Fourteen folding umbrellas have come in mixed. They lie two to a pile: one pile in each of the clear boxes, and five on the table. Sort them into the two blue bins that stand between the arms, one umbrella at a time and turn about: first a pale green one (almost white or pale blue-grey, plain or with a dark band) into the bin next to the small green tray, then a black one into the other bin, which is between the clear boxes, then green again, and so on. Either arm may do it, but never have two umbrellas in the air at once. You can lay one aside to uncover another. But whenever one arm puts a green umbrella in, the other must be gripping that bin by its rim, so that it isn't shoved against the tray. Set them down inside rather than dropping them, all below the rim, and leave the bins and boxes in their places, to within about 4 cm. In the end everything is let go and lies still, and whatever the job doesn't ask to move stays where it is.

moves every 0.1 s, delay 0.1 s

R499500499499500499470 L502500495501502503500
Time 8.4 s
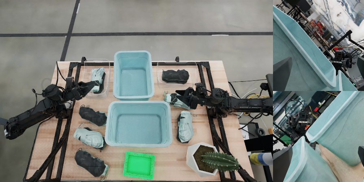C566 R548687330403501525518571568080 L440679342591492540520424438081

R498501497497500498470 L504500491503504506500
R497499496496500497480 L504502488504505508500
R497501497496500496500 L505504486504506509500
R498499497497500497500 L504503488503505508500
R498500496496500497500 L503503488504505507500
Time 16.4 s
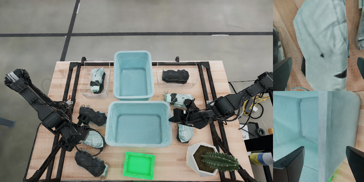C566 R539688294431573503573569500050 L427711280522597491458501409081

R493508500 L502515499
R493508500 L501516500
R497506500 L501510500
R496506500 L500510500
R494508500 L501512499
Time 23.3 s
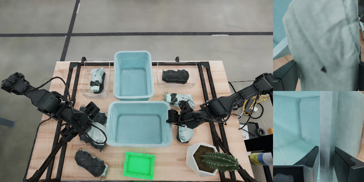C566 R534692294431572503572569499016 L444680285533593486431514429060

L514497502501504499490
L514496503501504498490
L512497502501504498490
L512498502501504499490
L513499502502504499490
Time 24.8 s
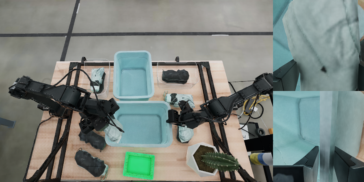C566 R534692294431572503572569499016 L465678289538591485420524445060

L514502503501504499490
L515502503501504499490
L515502503501504499490
L514501503501503499490
L514502503501504498490
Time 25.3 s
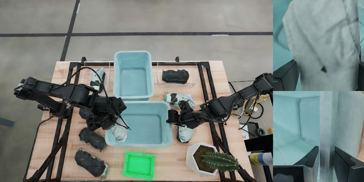C566 R534692294431572503572569499016 L472679291538591484417526450060

L514505502501504499490
L514506503501504499490
L514505503501503499490
L514504502501504499490
L514505503501504499490
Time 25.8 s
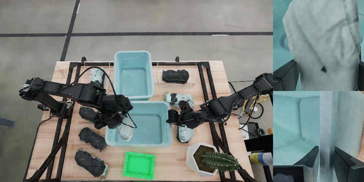C566 R534692294431572503572569499016 L479681293539590483415528456060

L514505502500504498490
L514506504501503499490
L514506503501504499490
L513508502501504499490
L513508501501504499490
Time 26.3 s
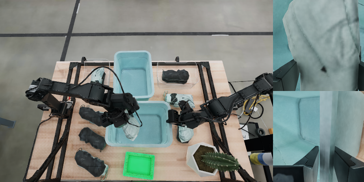C566 R534692294431572503572569499016 L486684294540590481413531462060

L513507501501504499490
L512508501500504499490
L512508501501504499490
L513508502501504499490
L513508501501504499490
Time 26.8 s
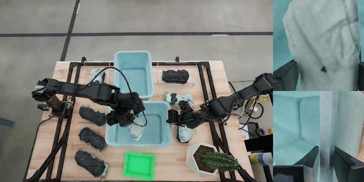C566 R534692294431572503572569499016 L492687295540589480411533469060

L512509501501504499490
L512510499501504499490
L511510500501504499490
L511509500500503499490
L511510500500504499490
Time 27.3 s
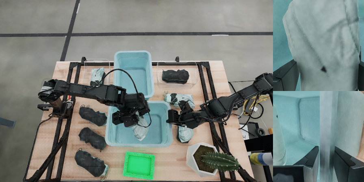C566 R534692294431572503572569499016 L498692296541589479410536475060

L511511499501504500490
L511511500501504500490
L509508500501503499490
L509509501501503499490
L509510499501503499490
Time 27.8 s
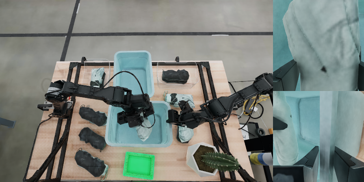C566 R534692294431572503572569499016 L503697296541589478409537480060

L510511499501503499490
L509513499501504500490
L509512500501504499490
L509511499501504499490
L509512500501503500490
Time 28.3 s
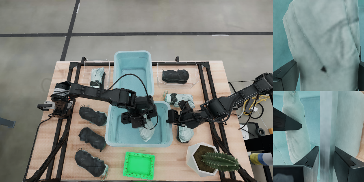C566 R534692294431572503572569499016 L508703296541588477409539487060

L508513499500503500490
L508512499500503499490
L508513499501503499490
L508513500501503499490
L508513499501503499490
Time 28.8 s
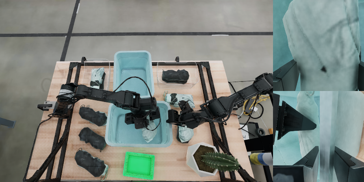C566 R534692294431572503572569499016 L512709296540588476409540492060

L507514499501503500490
L505510499
L504509499500502500490
L505510500500503499490
L504513501
